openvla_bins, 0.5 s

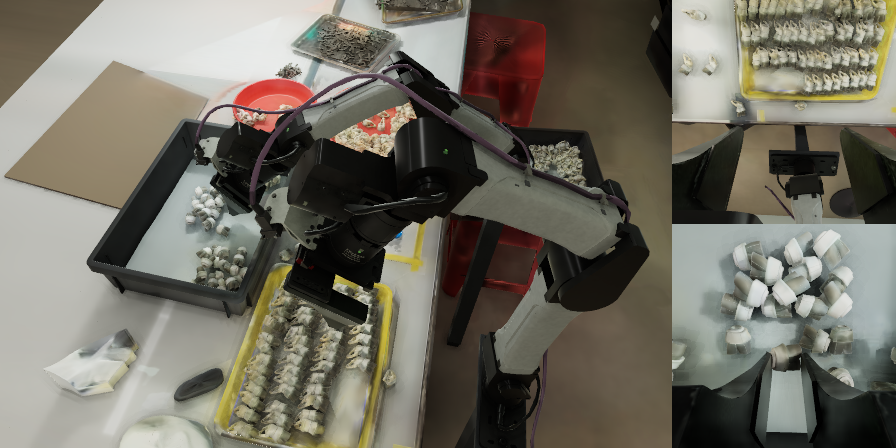R -215 -40 1139, -68 32 66, 24 -76 61, 25. L 5 85 691, -45 50 74, 20 -75 63, 87. Camera 908, -1 -64 -77

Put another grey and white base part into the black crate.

128 127 127 128 128 127 117 128 128 128 128 128 128 255
